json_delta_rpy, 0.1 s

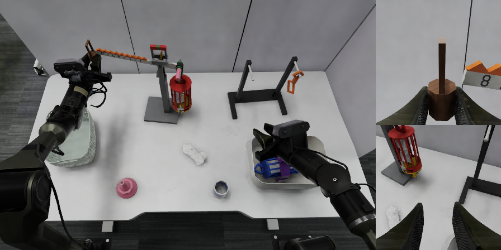R 294 -191 250, 77 43 -46, 47 -88 -4, 29. L 529 293 283, 99 -12 -8, -12 -99 0, 25. Camera -1 11 857, 46 0 -89, -1 -100 0

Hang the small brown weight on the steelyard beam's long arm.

{"right": {"position": {"x": -0.1, "y": -0.7, "z": -0.3}, "rotation": {"roll": -0.1, "pitch": -0.1, "yaw": -0.2}, "grip": 0.30}, "left": {"grip": 0.00}}
